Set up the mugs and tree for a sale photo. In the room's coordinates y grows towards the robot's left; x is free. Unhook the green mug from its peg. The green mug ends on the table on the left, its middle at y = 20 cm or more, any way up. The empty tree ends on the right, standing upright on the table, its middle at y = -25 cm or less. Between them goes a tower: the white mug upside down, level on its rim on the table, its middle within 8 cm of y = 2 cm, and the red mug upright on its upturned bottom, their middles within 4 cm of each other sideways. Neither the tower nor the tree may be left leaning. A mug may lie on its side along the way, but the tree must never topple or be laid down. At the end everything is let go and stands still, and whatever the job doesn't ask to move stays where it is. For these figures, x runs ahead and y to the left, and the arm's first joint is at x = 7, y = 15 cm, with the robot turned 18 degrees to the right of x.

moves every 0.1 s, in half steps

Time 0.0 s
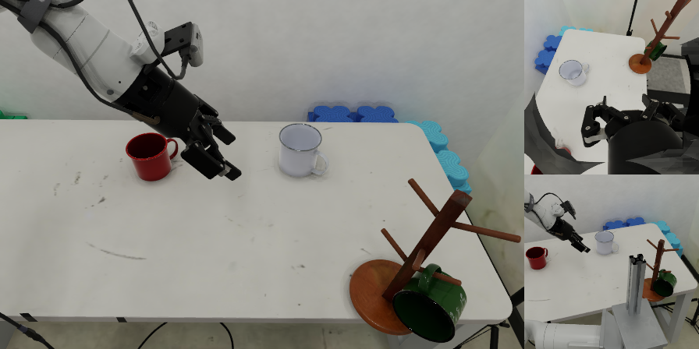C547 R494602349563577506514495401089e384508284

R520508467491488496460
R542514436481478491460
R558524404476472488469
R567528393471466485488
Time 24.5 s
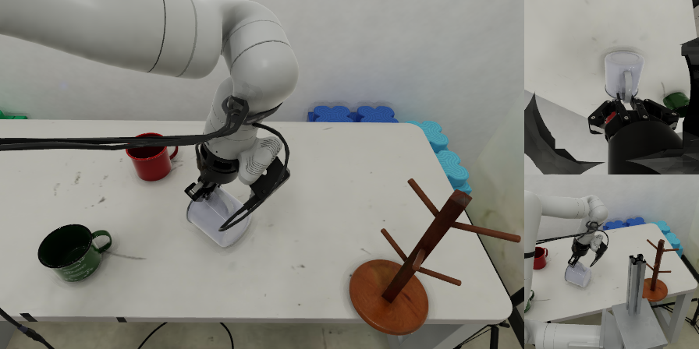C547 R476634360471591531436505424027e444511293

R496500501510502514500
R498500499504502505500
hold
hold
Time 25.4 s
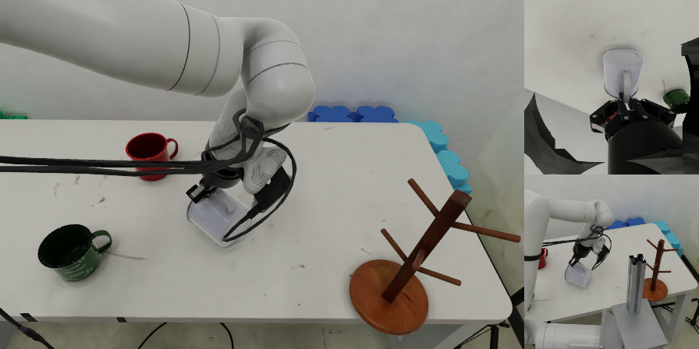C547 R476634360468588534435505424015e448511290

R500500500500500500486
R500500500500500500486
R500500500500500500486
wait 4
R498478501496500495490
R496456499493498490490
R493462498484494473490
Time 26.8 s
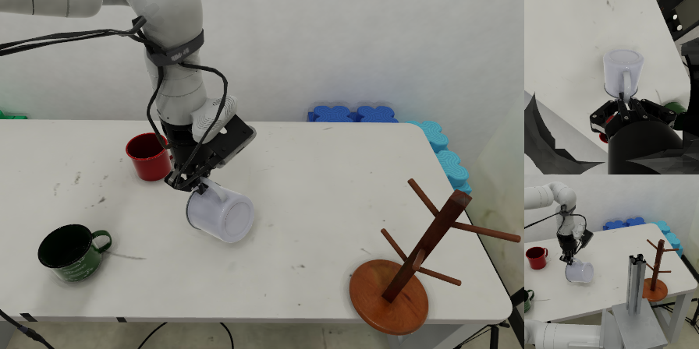C547 R473630358500599511441509420015e412511304

R488514493477494463490
R493508496486496479490
R498502499496498493490
R504498499
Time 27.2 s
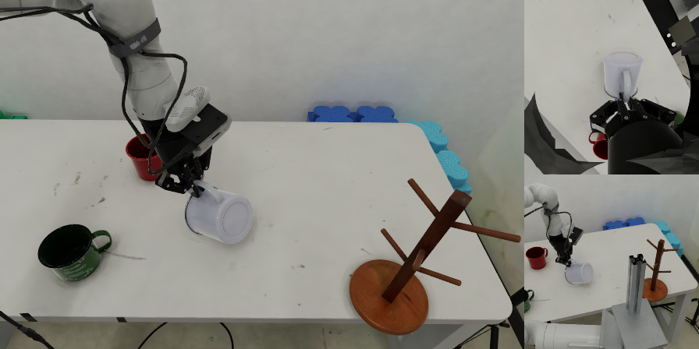C547 R471631357513599503444509418015e397515310

R504498499
hold
R504498499
hold
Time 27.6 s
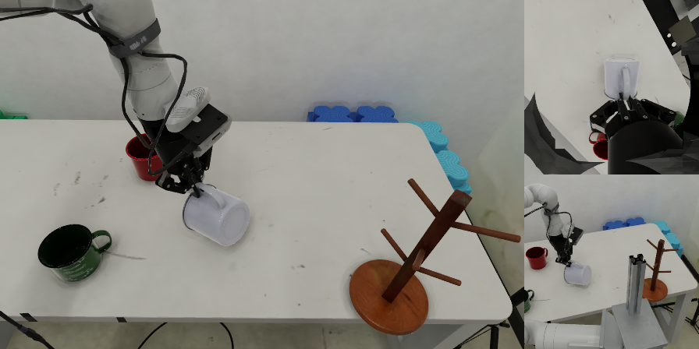C547 R471631357513599503444510418015e399515309

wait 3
R530500483497490503490
R561502466493478504490
R581504456491476505490
R584506457493474506490
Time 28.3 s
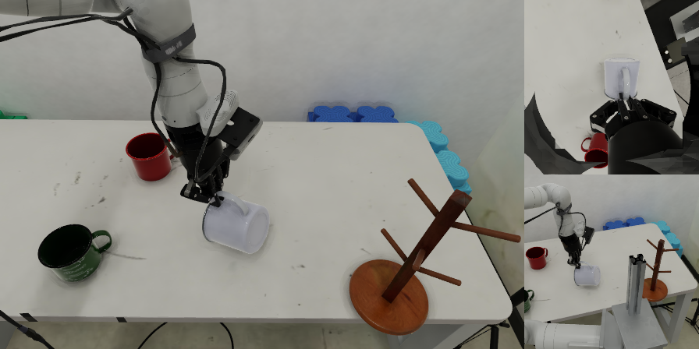C547 R484631350510599500458504409015e410513308

R565508465492476502490
R543508475491480496490
R498508499490490486490
R466508514492498479490
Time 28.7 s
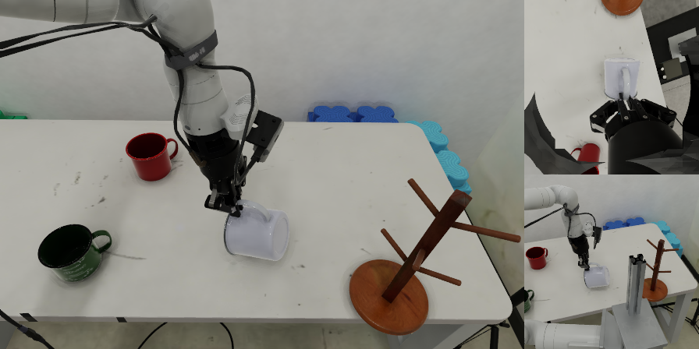C547 R490633346516599495467501406015e412514309

R449510519491498477490
R454510515490498478490
R460510513490498478490
R462510513491498477490
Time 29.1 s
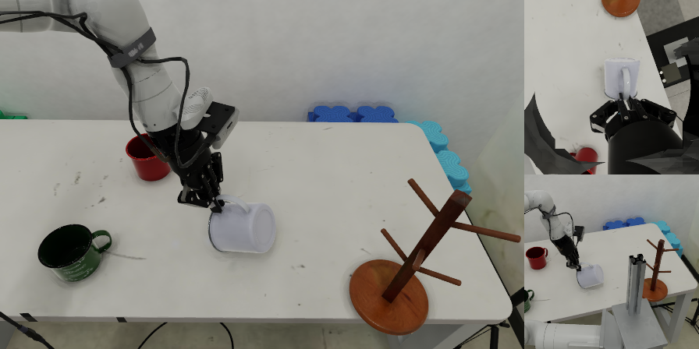C547 R481634350531594489468500405015e391520315

R467510509491498477490
R471512508491498477490
R475512507490500478490
R475514507490500478490
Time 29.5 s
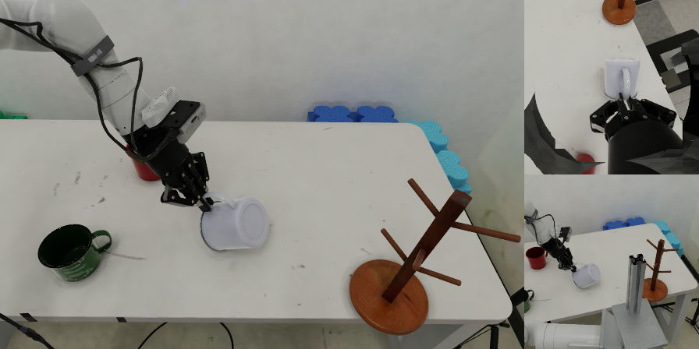C547 R476636351546588484467500406015e373530319

R476516509489498476490
R475516507491498476490
R473520508491498476490
R471524508490500478490
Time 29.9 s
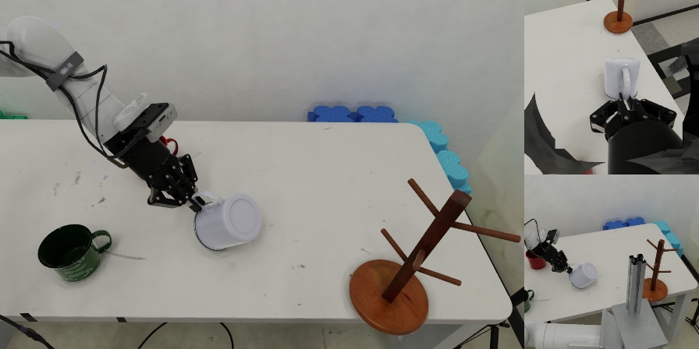C547 R471639353560578479467500406015e357544322

R471530508490500478490e439576513
R469536509490498478490
R467542509490498478490
R469546509488498479490
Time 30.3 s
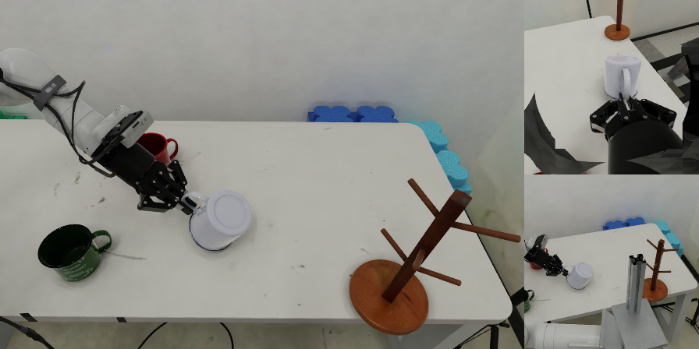C547 R466644355572565475467500406015e346559323

R477546507488498479490
R478544504490500480490
R482542503491500482490
R486540502491498484490
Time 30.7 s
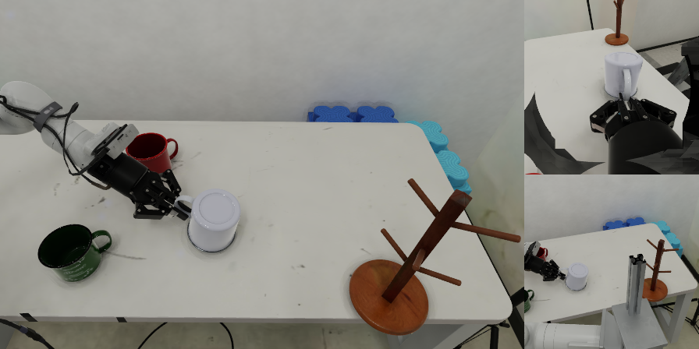C547 R463651356580552472467500406015e340573325

R490536501492498488490
R491532498493500490490
R495524497493500491490
R495520497494500493490
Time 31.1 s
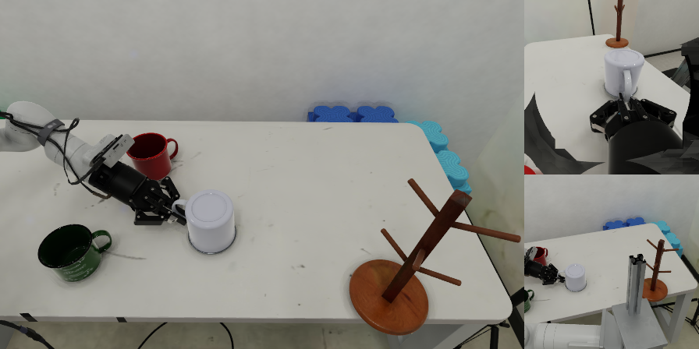C547 R462655357584545470467499405014e339580327

R497512497
R497508497
R497504497
R498504499
R499504498
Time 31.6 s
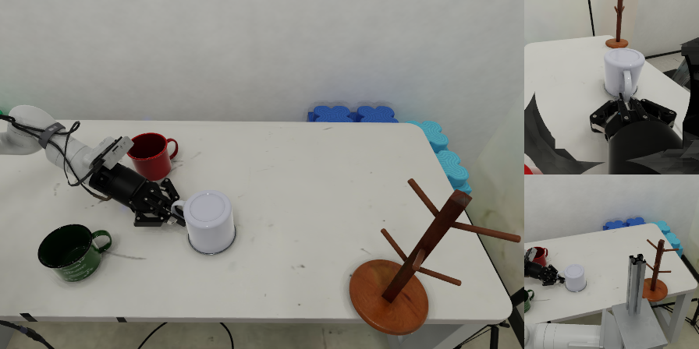C547 R462656357585544470467498406014e339581327

hold
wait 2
R499500498500500500532
R498500499500500500532
R470484511500500500527
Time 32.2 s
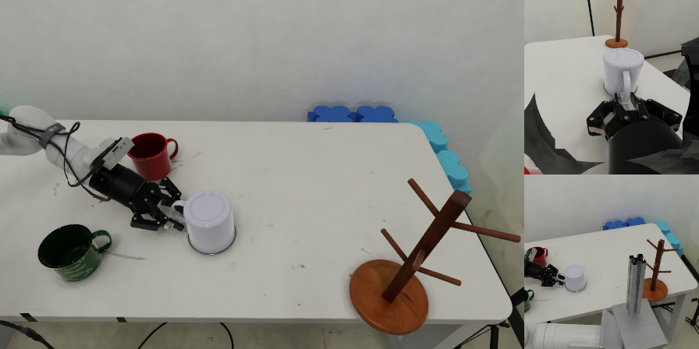C547 R461656356584544469467498406041e339581327

R441470521500500500509
R429444541506498507500
R428428548510498512500
R430416568524500524500
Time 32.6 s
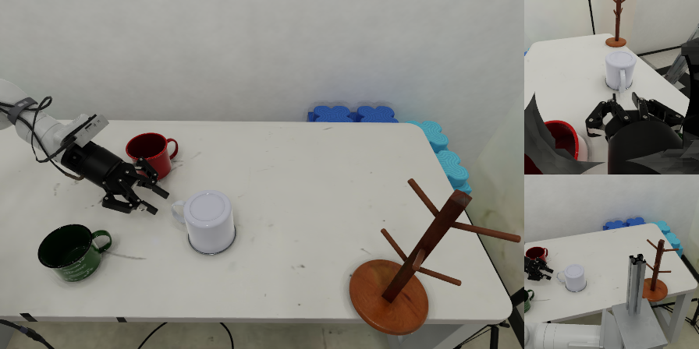C547 R447646363581551471467499406046e337575323

R426422582531502537500
R428422591537502541500
R425432594537502543500
R426446592535502544500
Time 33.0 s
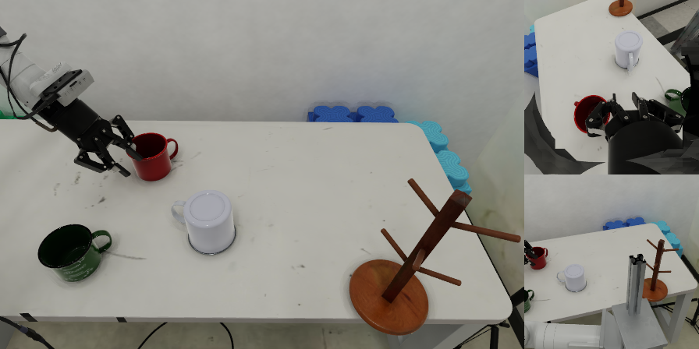C547 R431634381560578485463511408046e344558321

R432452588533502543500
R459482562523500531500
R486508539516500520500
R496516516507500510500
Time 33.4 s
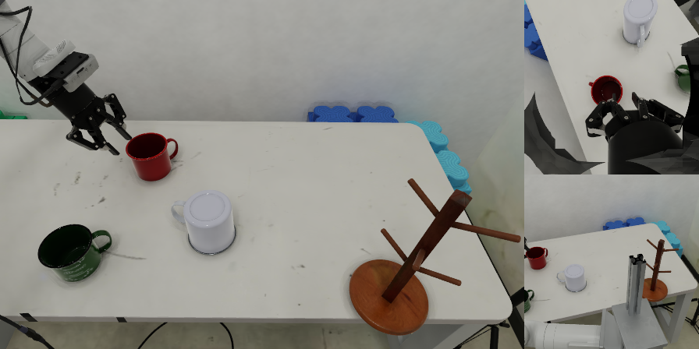C547 R424632392543590498459518410046e352548321

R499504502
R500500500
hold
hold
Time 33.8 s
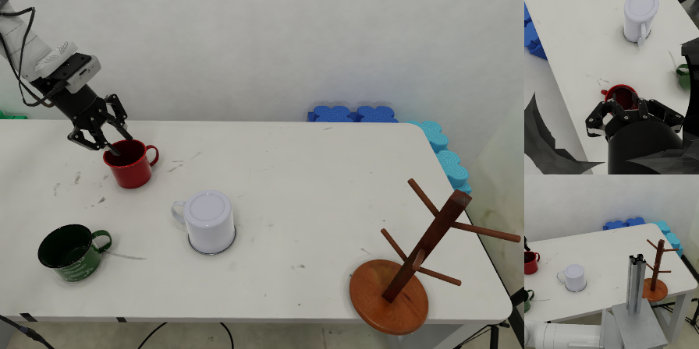C547 R424632392543590498459518410046e353548321

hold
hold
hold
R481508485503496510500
